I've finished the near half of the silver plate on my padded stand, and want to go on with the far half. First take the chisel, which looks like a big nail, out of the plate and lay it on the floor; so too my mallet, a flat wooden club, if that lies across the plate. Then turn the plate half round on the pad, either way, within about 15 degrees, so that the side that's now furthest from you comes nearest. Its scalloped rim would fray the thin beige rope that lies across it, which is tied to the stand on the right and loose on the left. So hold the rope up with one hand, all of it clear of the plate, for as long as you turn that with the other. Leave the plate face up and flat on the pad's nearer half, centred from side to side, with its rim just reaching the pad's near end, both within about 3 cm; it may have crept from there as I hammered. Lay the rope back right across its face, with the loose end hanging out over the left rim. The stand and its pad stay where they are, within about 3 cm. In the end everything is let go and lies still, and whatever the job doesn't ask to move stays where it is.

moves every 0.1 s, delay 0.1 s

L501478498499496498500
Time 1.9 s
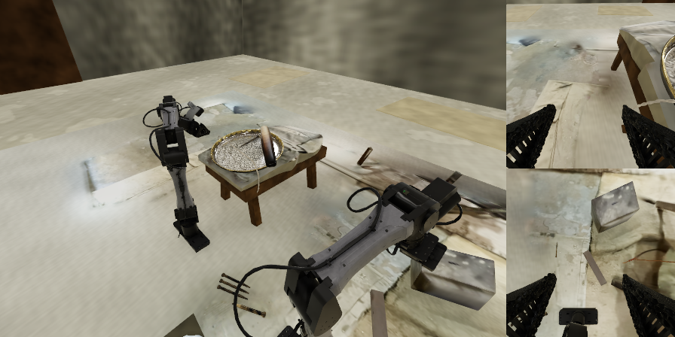C535 R596634353538587531567498425094 L437633528562553557567502426094

L503455497497492497500
L510438491495488495500
L520434483493485493500
L530460473488485491495
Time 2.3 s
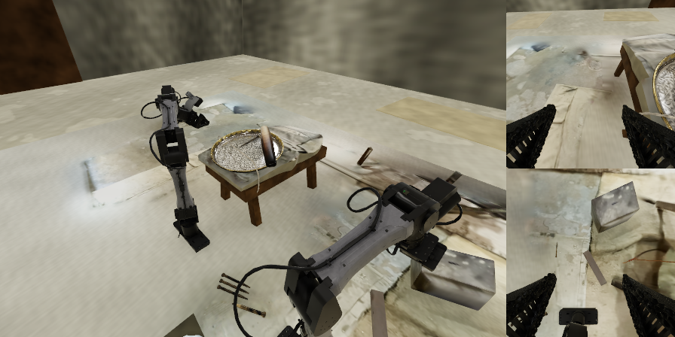C535 R596634353538587531567498425094 L439616529558550564573504431094

L534479467487485491495
L531488466488485493500
L530491465491485494500
L529494467493484494500
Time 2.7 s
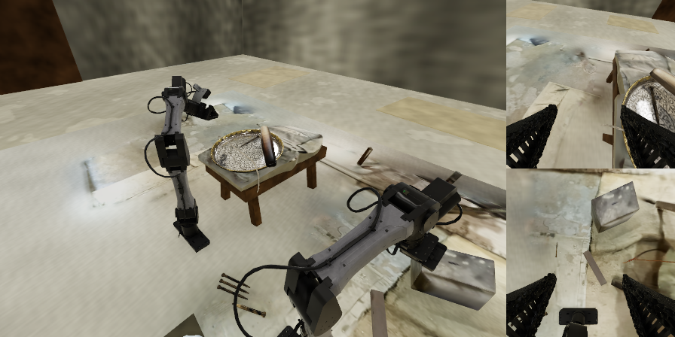C535 R596634353538587531567498425094 L451611521555553564579492439090

L527498472495485495500
L526494476498484495500
L526490480500483496500
L524489482501483496500
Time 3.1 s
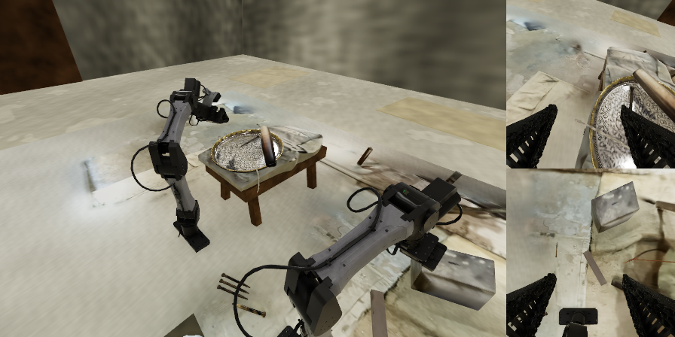C535 R596634353538587531567498425094 L464614510552558563583484446090

L523488482502483495500
L521488482502481494500
L520488483502482494500
L520486484503481494500
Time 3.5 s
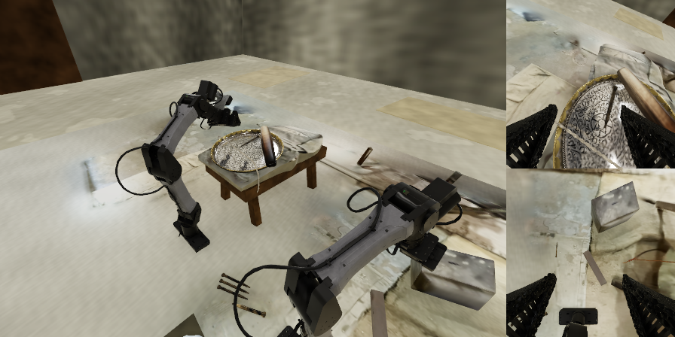C535 R596634353538587531567498425094 L477614502548560564586480453090

L519486485503480493500
L518487485503480493500
L518487485502480493500
L519488486501479493500
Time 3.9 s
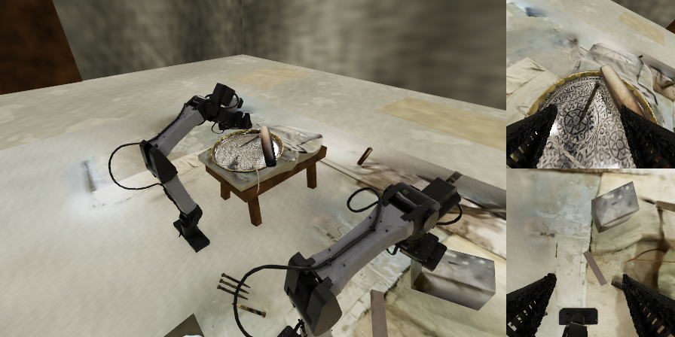C535 R596634353538587531567498425094 L488614493544559567589477461090

L519490488500480494500
L518492486499480495500
L515493486499480495500
L513493485500481496500
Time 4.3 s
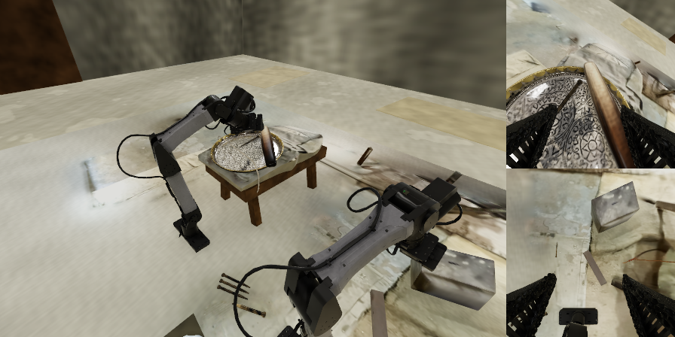C535 R596634353538587531567498425094 L501613487540559570592472471090

L503494492501483497500
L499494494501485498495
L497493495501486498495
L500492493501489498500
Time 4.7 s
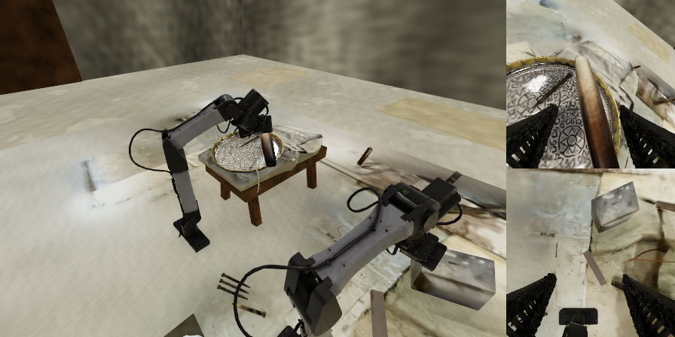C535 R596634353538587531567498425094 L507613483535560572593469481086

L500495494501490499500
L497496497502491500500
L496496498502492500500
L495495498502493501500
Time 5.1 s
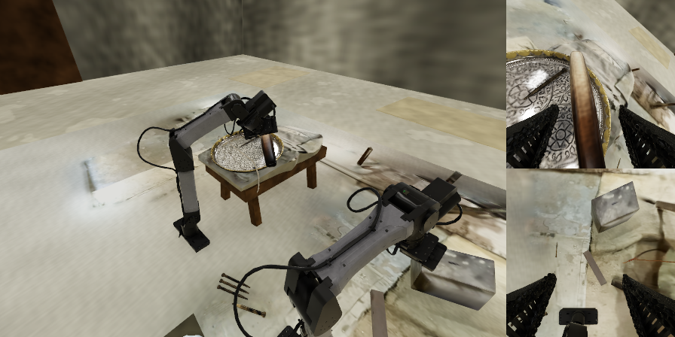C535 R596634353538587531567498425094 L510614480532560573593467486086

L496494498502493501500
L496494497502494501500
L495495498503494501500
L492496499503495502500
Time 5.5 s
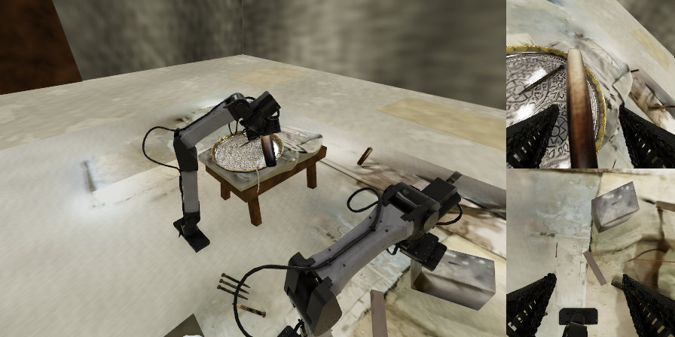C535 R596634353538587531567498425094 L513614479531561573593465489086

L491495501503495502500
L490494503503496502500
L490494503504496502500
L490494503504497502500
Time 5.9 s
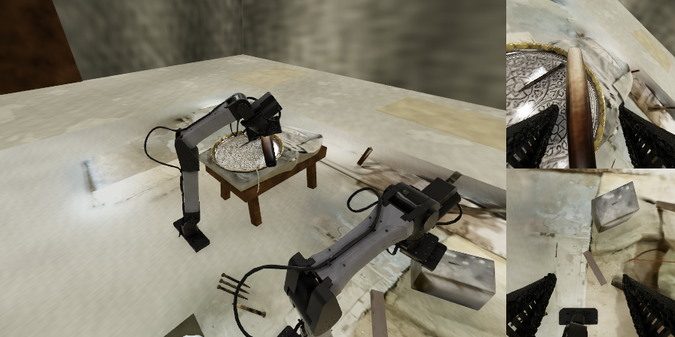C535 R596634353538587531567498425094 L513614478530561573593465490086

L490495503504497502500
L492495502503497502500
L494496501
L496496500
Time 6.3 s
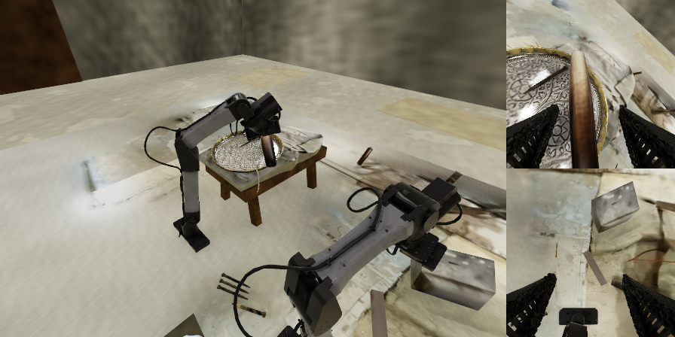C535 R596634353538587531567498425094 L511613479528559576594467492086

hold
hold
hold
hold
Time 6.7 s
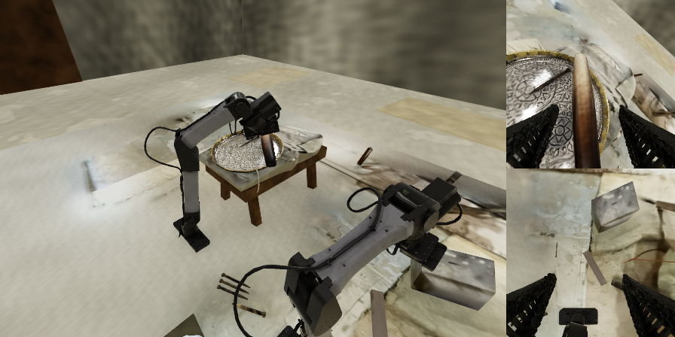C535 R596634353538587531567498425094 L510612479526559576594467492086

L502501500
L502501500
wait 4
L501510503499500503500
L502519508497500507500
L502529511496500511500
L503535513496500513500
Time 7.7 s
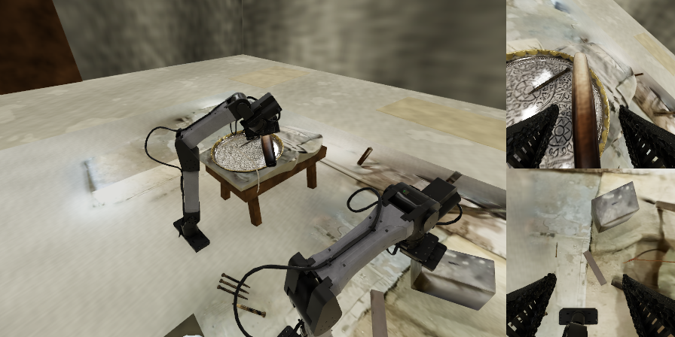C535 R596634353538587531567498425094 L511614480525560576595470493085

L502530511496501512500
L503526508497502508500
L504523505498502505500
L504523505498501503500
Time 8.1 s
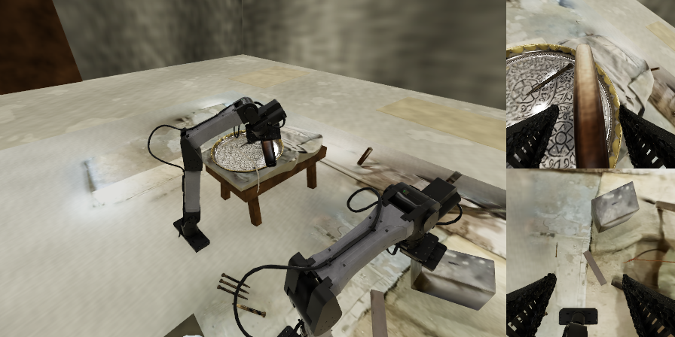C535 R596634353538587531567498425094 L511623482517565574598481494086

L503513505
L503507505499501497495
L502505505500501497495
L501506504500501497500
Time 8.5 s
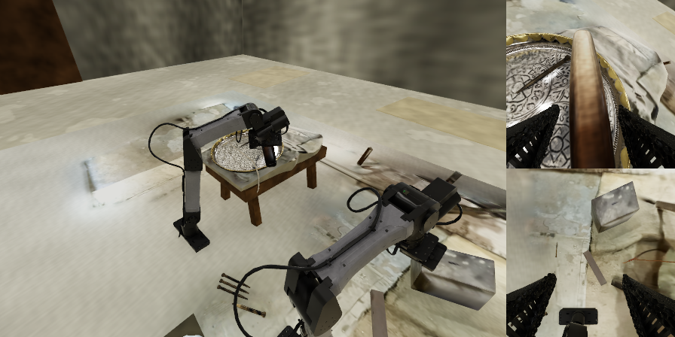C535 R596634353538587531567498425094 L512628482515566574599484494082

L500503503500501497500
L498500503500501496500
L498497503500501495500
L497498503500501496495
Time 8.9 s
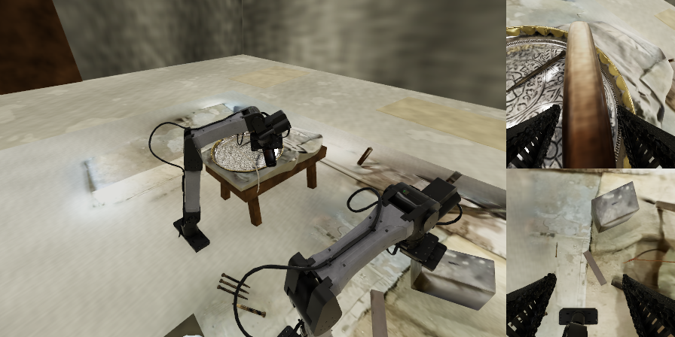C535 R596634353538587531567498425094 L513631483514566573599485494081

L497498503500501496495
L496497503500501496460
L495497503500501497460
L495498503500501498460
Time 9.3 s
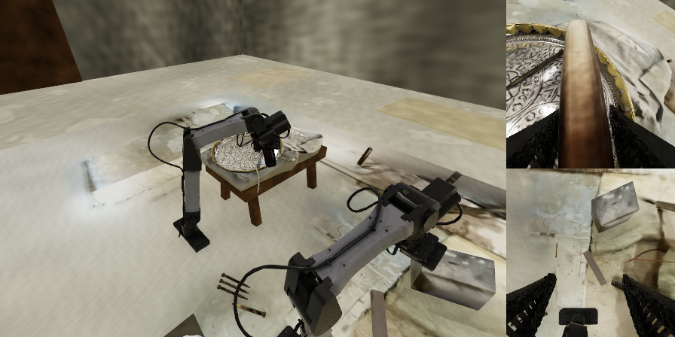C535 R596634353538587531567498425094 L514631483516566574598482494054

L495500502500501499460
L495499502500501499460
L495498502500501499460
L495498502
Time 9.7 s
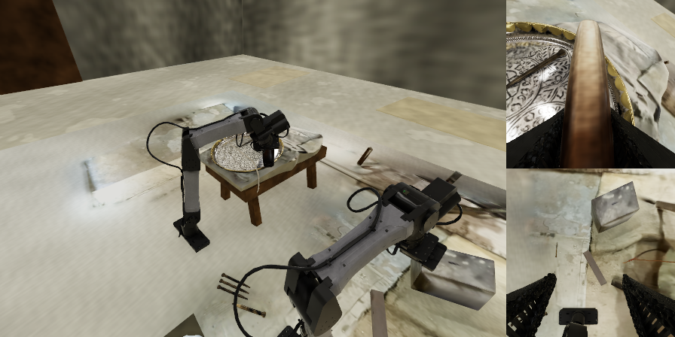C535 R596634353538587531567498425094 L514631483518566573598481494049

L495499502
L496498502
L497498501
L499498501
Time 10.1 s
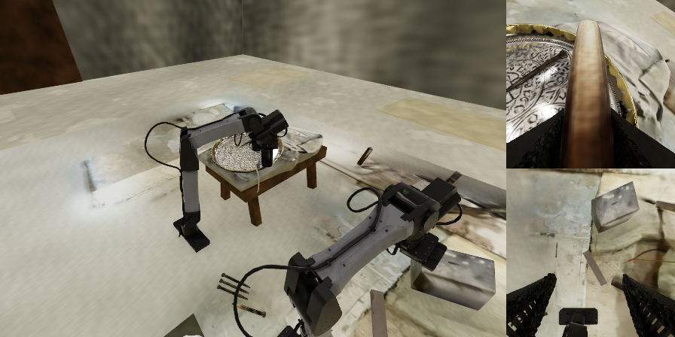C535 R596634353538587531567498425094 L513631483518566573598482493049

hold
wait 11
L498482500501499497490
L496465501502499494490
L490453504503500492490
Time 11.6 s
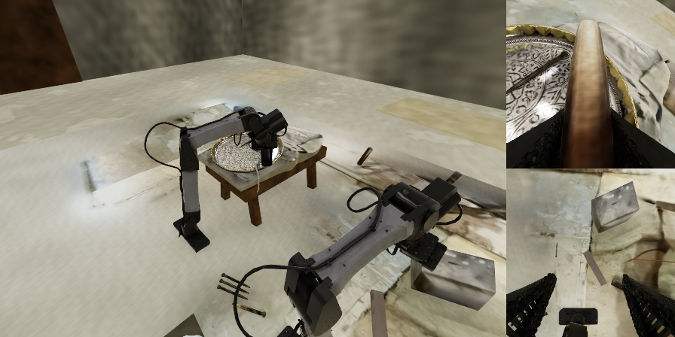C535 R596634353538587531567498425094 L512629483519566573598480493049

L486455507503500494490
L476475513
L468487516501502504490
L464495518500504506490
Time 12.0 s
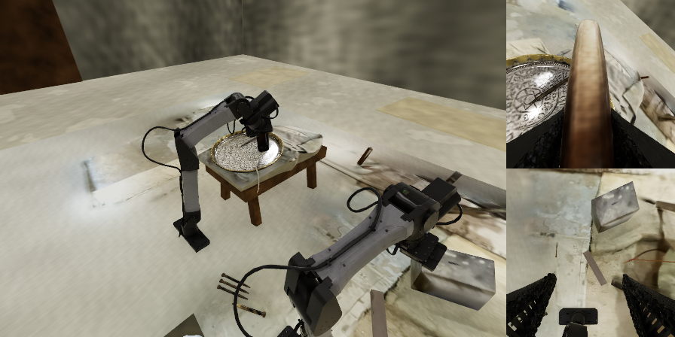C535 R596634353538587531567498425094 L506614487523561576595469496049

L476498510501505505490
L480499510501506504490
L482502513501507504490
L478504520501506503490
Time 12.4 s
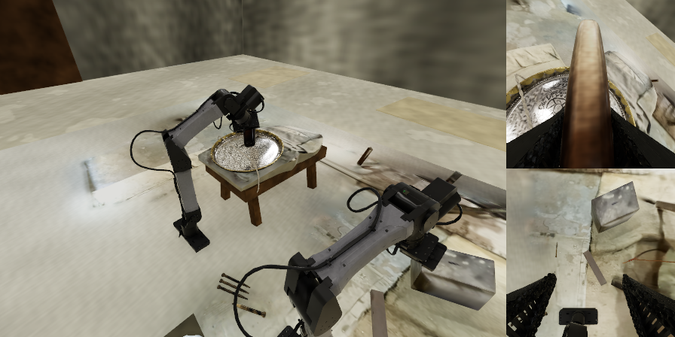C535 R596634353538587531567498425094 L492614492518564575597474498049

L486499517502506501490
L489495516503507499490
L489494518503508499490
L481497524503507500490
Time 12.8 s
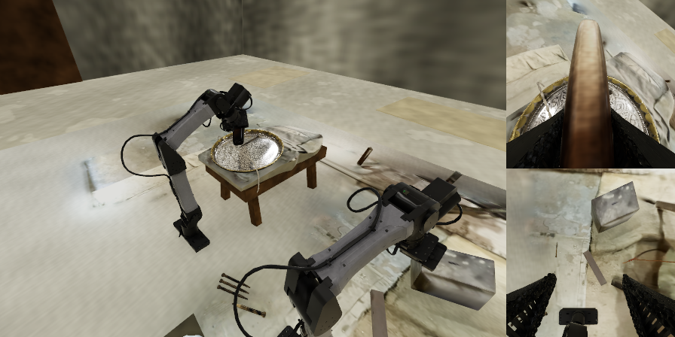C535 R596634353538587531567498425094 L481615497516565574597476500049

L489496519504507500490
L491494519504509499490
L491494521504510499490
L483494526504509499490
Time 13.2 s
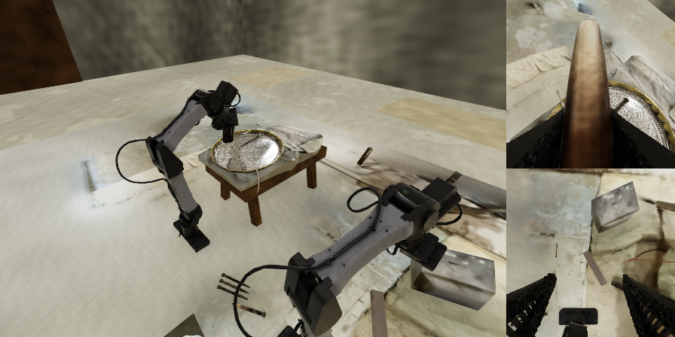C535 R596634353538587531567498425094 L470615502514567573598478501049

L491494521505508499490
L493492521506510499490
L491492523506511499490
L483492529506509499490
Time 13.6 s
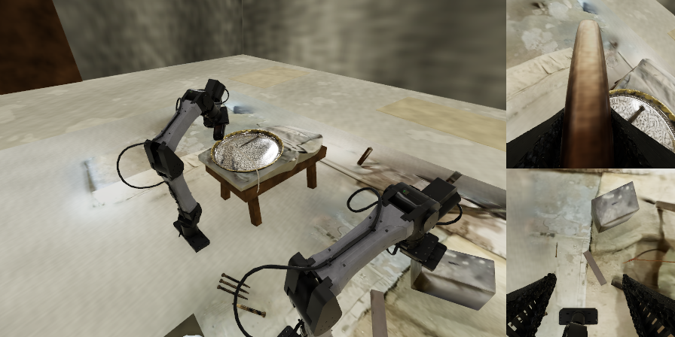C535 R596634353538587531567498425094 L460616507513568572598479502049

L490491524507509500490
L493491525507511500490
L491492528506511500490
L482492533506510500490
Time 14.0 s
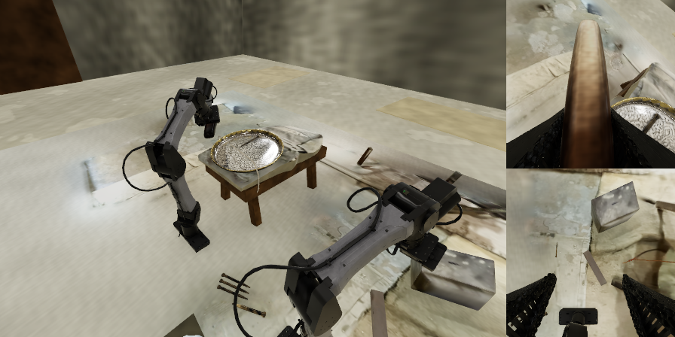C535 R596634353538587531567498425094 L449616511512569572598480503049

L490491531507510500490
L492490534507511500490
L490487536508512500490
L480486540509510501490
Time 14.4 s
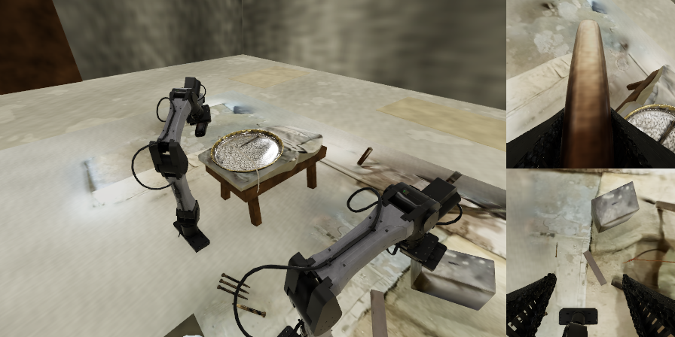C535 R596634353538587531567498425094 L440617515511570571598481504049

L487488535508510501490
L489490534508511502490
L486489536508512501490
L477490539508510502490
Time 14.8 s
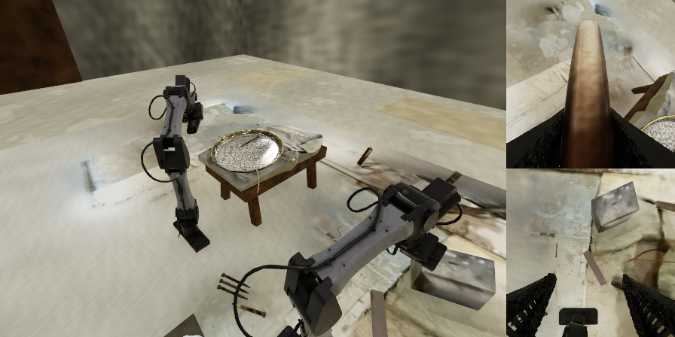C535 R596634353538587531567498425094 L430617522510569571598482503049

L484492534507510502490
L486499532506511502490
L485502532506511502490
L476504536506510502490
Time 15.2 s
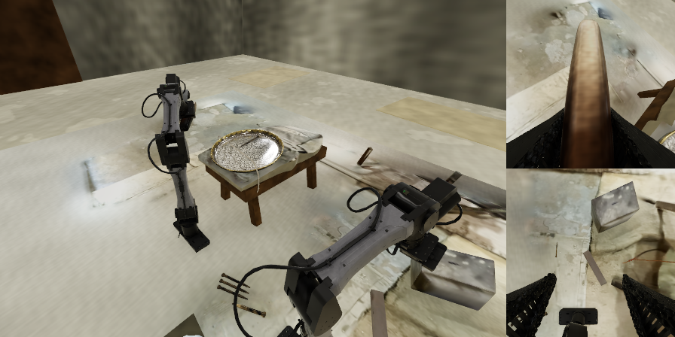C535 R596634353538587531567498425094 L420618528510569571599483503049

L483502533506509502490
L486507534507510502490
L487511534507510502490
L481516537508510503490
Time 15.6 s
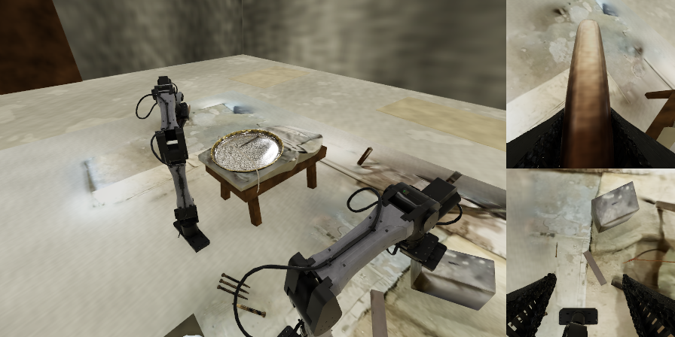C535 R596634353538587531567498425094 L412621532509570571599485503049

L486518535506509502490
L489529534505509502490
L492533533505509502490
L491538533506509502490
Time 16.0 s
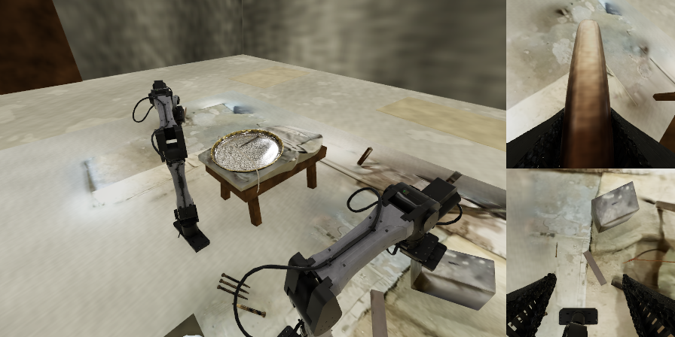C535 R596634353538587531567498425094 L405630536509572569599486502049

L493524530508508502490
L496524529509508502490
L498527528509508503490
L499537527508508502490
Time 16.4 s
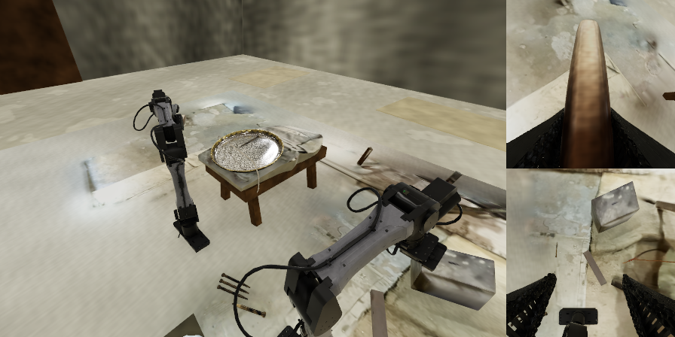C535 R596634353538587531567498425094 L402641539508573568599487502049

L500525523508508502490
L500521523510507503490
L500522524511507504490
L501534523509507503490
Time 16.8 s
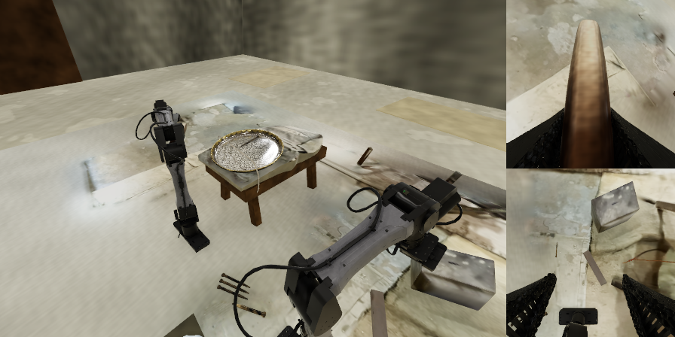C535 R596634353538587531567498425094 L401654540509574566599487502049

L502523520508507503490
L500521522509506504490
L499526524509506504490
L499539522507506504490
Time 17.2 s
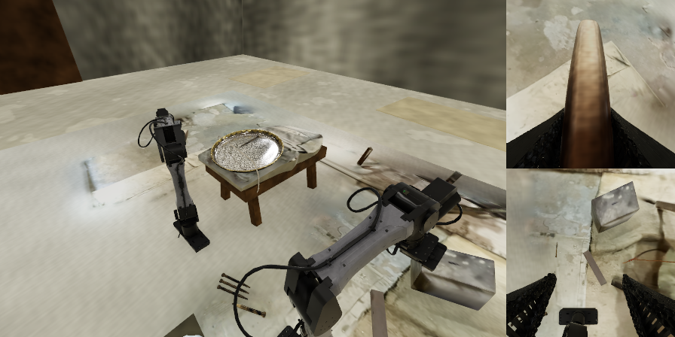C535 R596634353538587531567498425094 L400663541509574567599488501049

L499534519506506503490
L498536521506506504490
L498537521506505504490
L497544521506505504490
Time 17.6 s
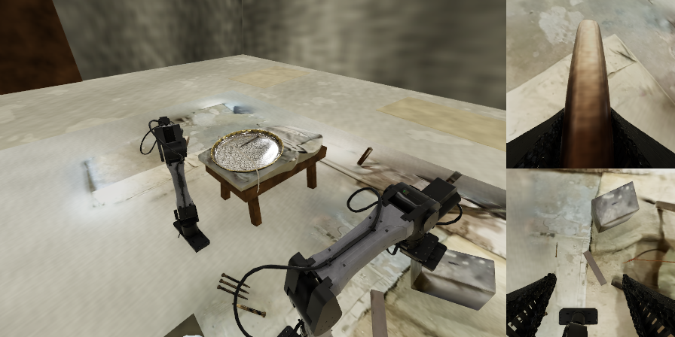C535 R596634353538587531567498425094 L400673542508574566599489500049

L498537519505505503490
L498538519505505503490
L498538519506505504490
L498544519506505504490
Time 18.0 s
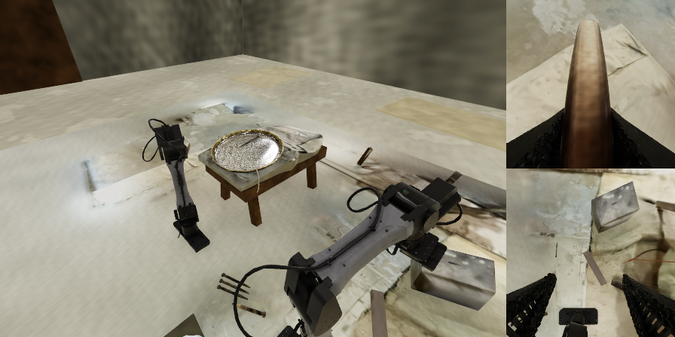C535 R596634353538587531567498425094 L399684544508575565599489500049

L500538516505505503490
L499537515505505503490
L499532516506505504490
L499532516506505504490
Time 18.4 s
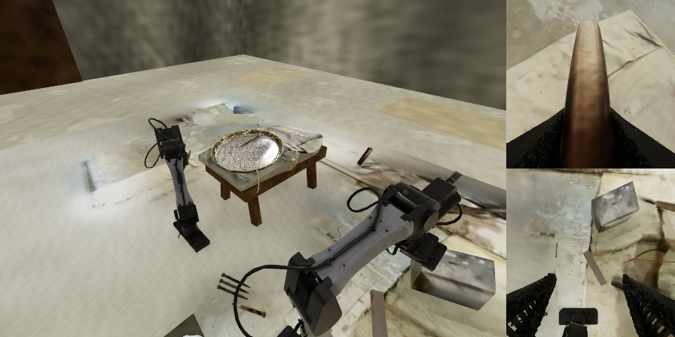C535 R596634353538587531567498425094 L398696545507576565600491500049

L501528513505505503490
L502525511505505502490
L503521511505505502490
L503521510505505502490
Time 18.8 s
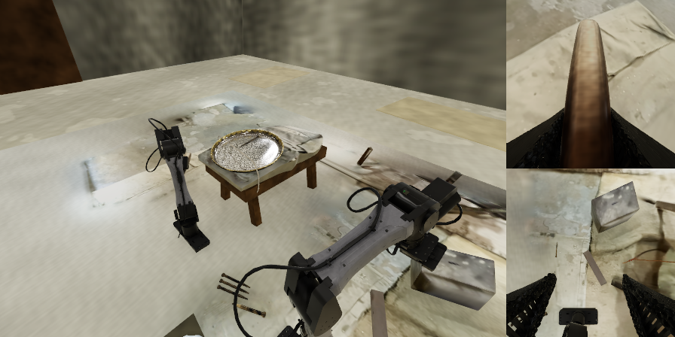C535 R596634353538587531567498425094 L397702546506576565600492500049

L504519508504505502490
L505519507504505502490
L505518508504505501490
L505519508504505501490
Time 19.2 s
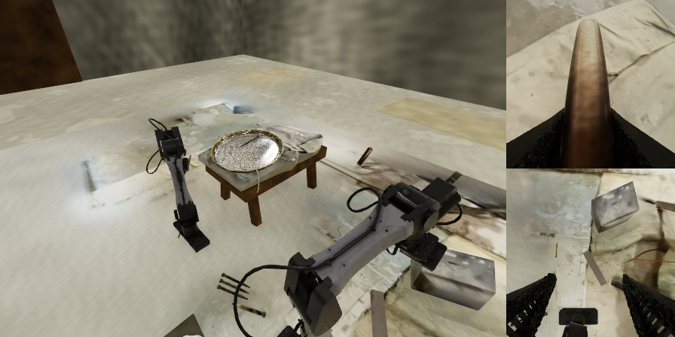C535 R596634353538587531567498425094 L397705547506575566600492500049

L505520507504505501490
L506520506504505501490
L506517506504505501490
L506514506504505501538
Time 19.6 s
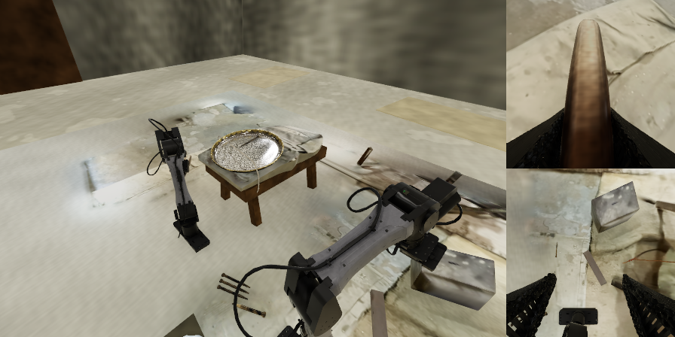C535 R596634353538587531567498425094 L397707547506575566600492500049

L506512506503505501538
L506511506503505501533
L507514503501505500500
L507515502501505500500
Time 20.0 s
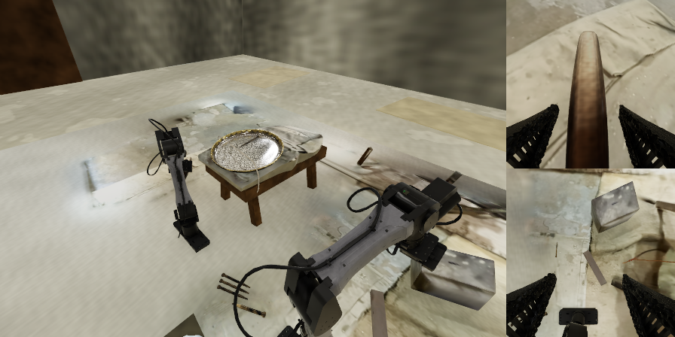C535 R596634353538587531567498425094 L396707548505573568600494500086

L508515501500505500500
L508512499500504499500
L507507499500503499500
L506505498
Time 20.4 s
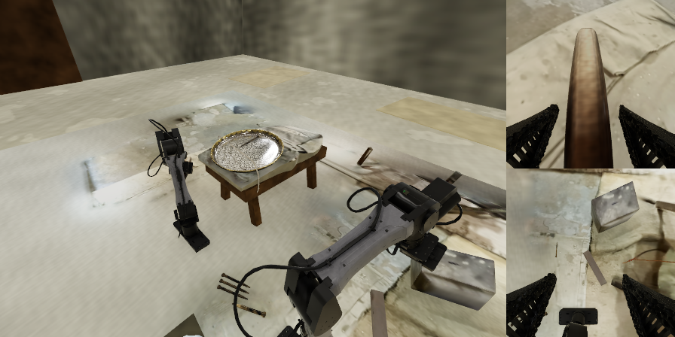C535 R596634353538587531567498425094 L396709549506572569600495497086

L506505498
L504504498
L503504497
L502504497
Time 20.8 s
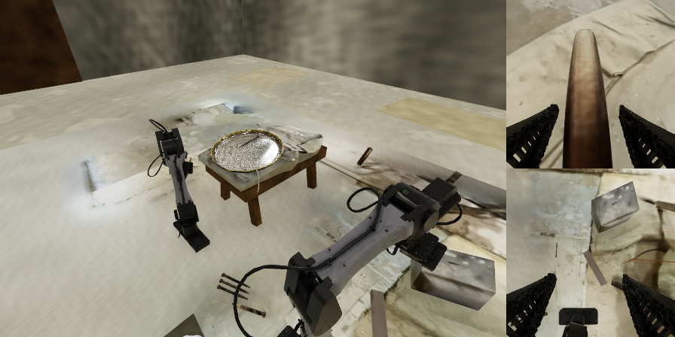C535 R596634353538587531567498425094 L397709549506572569600495496086

L502504497
L502504497
L502504497
L502504497
L501504497
L501504497
L501504497
L502504497
L502504497
L502504497
L500484497
L499465497
L499445497
L499427499
L496430505504500501500
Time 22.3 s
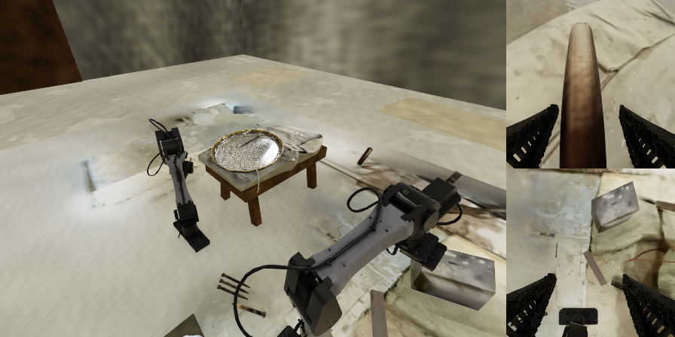C535 R596634353538587531567498425094 L398708546509576564600491496086

L500418508507502503500
L507414504507504503500
L506426503507503504492
L513416501509505505492
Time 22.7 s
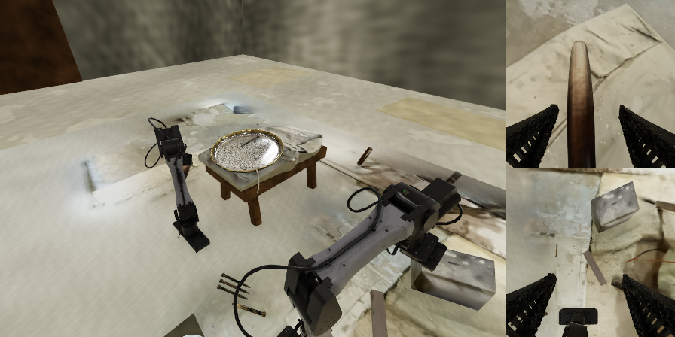C535 R596634353538587531567498425094 L399692546512577563599489495083

L523413498509508505495
L521425500508508505494
L523416499510509505494
L525414495509509505500
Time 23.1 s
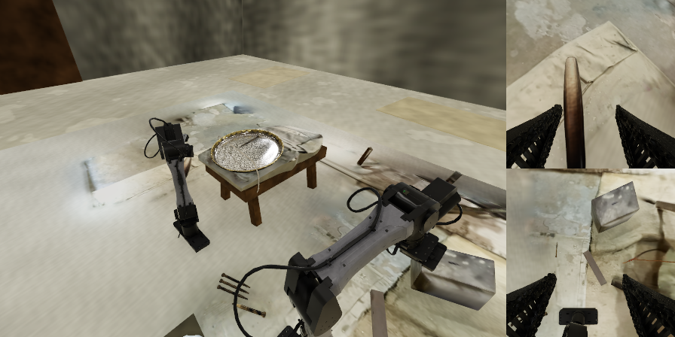C535 R596634353538587531567498425094 L405679545516576563599489488074

L520426495508507505494
L525418493510509505494
L528414490509510505500
L521426492509508505494
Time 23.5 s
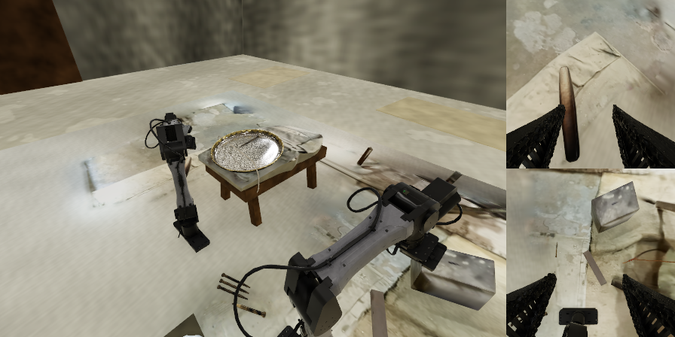C535 R596634353538587531567498425094 L412665544520576562598490481068

L526419489510509505494
L529417484509509504500
L523427487509507504494
L528423484510509504494
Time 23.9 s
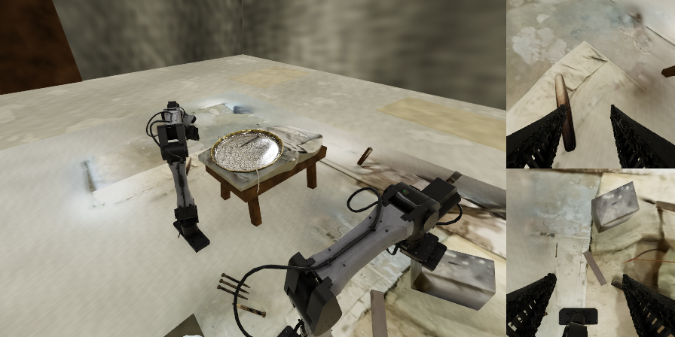C535 R596634353538587531567498425094 L419651544524575562596491474061

L532426477508510504500
L526435480508508504493
L534436476508510503493
L539443470505511503500
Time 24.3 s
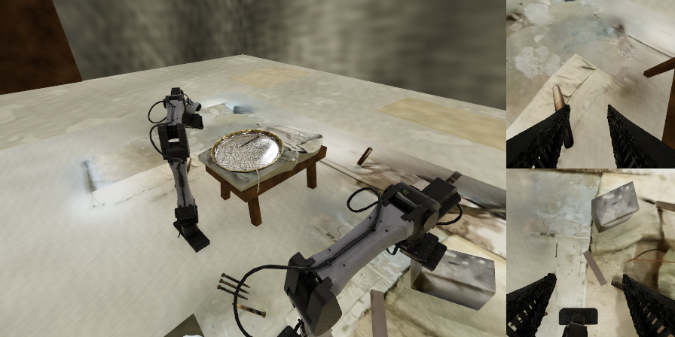C535 R596634353538587531567498425094 L428635541529573562593493465051

L543443467506511503500
L543448467507511503500
L536463467504509503500
L533466465505508503500
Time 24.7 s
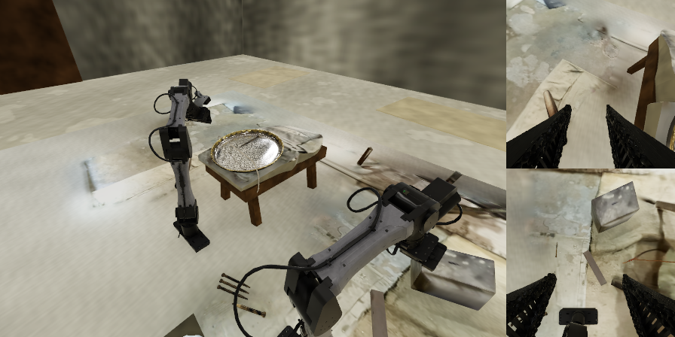C535 R596634353538587531567498425094 L443626534537574557588493453051

L533463464508507503500
L531464464509506503500
L530465461509505503494
L529469461509504502494
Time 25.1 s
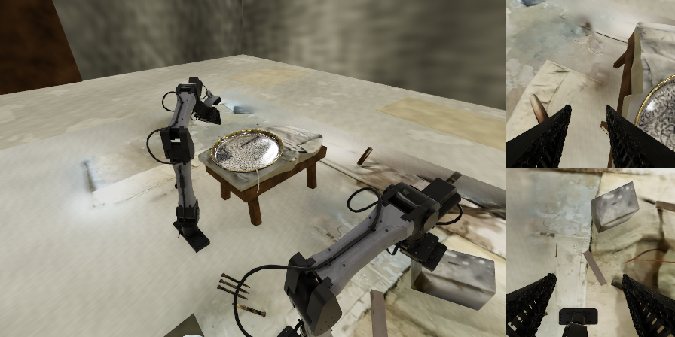C535 R596634353538587531567498425094 L456623527543574552582493443048

L527475462507503502500
L527478464507503502500
L526478466508503501500
L525478467508502501500
